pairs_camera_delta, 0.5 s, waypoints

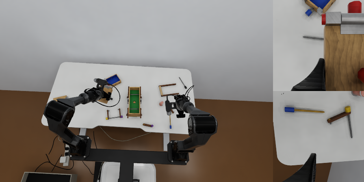R 285 114 1089, 12 25 96, -6 -96 26, 96. L -228 21 1111, 12 5 99, 95 29 -13, 84. Camera 1200, 2 -46 -89

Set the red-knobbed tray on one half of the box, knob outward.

R: position x=+0 y=+0 z=+0 rotation rx=+0.0 ry=-0.1 rz=+0.2 grip=+1 | L: position x=+198 y=-48 z=+28 rotation rx=-4.0 ry=-7.5 rz=-12.0 grip=-42
